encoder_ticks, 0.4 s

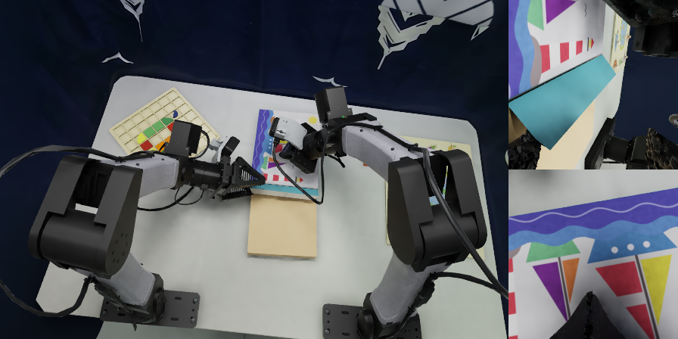R joints 17 111 68 -28 -31 -55, 365 -32 48, 13 57 -81, 97 -23 0, 0. L joints -8 99 40 -8 66 -26, 267 36 82, 2 -93 -37, 3 -37 93, 71. Camera -13 22 793, 41 2 -91, 8 -100 1
2238,3308,2818,1734,1698,1421,0,1958,3170,2499,1959,2795,1753,71

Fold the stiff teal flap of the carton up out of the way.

2238,3320,2809,1735,1716,1427,0,1955,3174,2500,1983,2808,1755,70
